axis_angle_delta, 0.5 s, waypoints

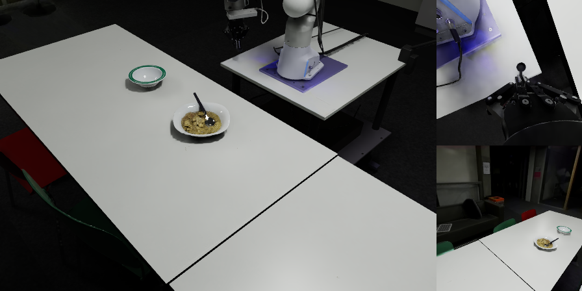R 74 -277 90, 6 21 -97, 90 -42 -4, 6. Camera 1289 896 909, -52 -56 -65, -73 68 0

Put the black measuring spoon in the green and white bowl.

position: -0.5 -0.1 0.7; rotation: 0.58 0.71 -0.40 1.3; gripper: 0.0
